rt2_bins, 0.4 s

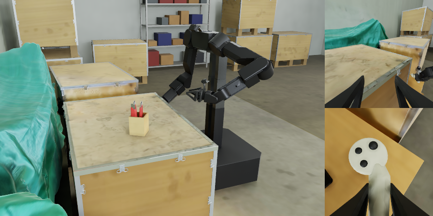R 442 -337 -307, 40 -49 -78, -76 -65 1, 32. L 375 305 109, 71 -70 8, -70 -71 0, 49. Base. Camera 1114 1854 628, -32 -88 -34, -94 34 0

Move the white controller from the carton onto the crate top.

0 132 132 168 127 128 151 217 128 128 128 128 128 128 126 128 128 128
